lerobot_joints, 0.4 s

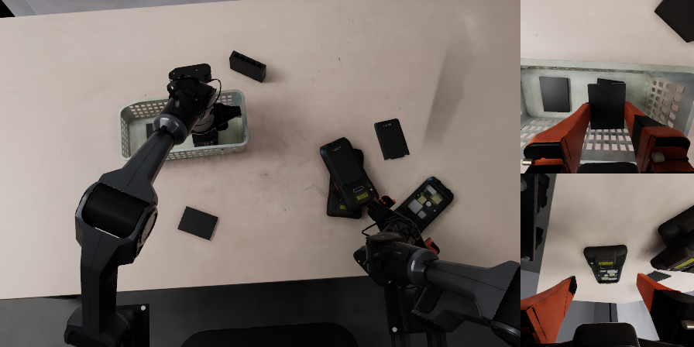R joints 53 78 -15 -42 51 -42, 150 -293 63, 34 -46 -82, 81 58 1, 94. L joints -30 124 -92 3 57 -33, 403 98 59, 14 1 -99, 7 -100 0, 52. Camera 2 17 1105, 26 -3 -96, -10 -99 0
{"right_j1.pos": 52.9, "right_j2.pos": 78.0, "right_j3.pos": -14.8, "right_j4.pos": -42.0, "right_j5.pos": 51.3, "right_j6.pos": -42.4, "right_grip.pos": 94, "left_j1.pos": -30.2, "left_j2.pos": 124.3, "left_j3.pos": -92.2, "left_j4.pos": 3.1, "left_j5.pos": 57.1, "left_j6.pos": -32.5, "left_grip.pos": 52}

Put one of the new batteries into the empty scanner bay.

{"right_j1.pos": 52.8, "right_j2.pos": 75.3, "right_j3.pos": -15.8, "right_j4.pos": -38.3, "right_j5.pos": 54.6, "right_j6.pos": -44.6, "right_grip.pos": 95, "left_j1.pos": -30.1, "left_j2.pos": 123.2, "left_j3.pos": -93.7, "left_j4.pos": 3.1, "left_j5.pos": 59.7, "left_j6.pos": -32.3, "left_grip.pos": 32}
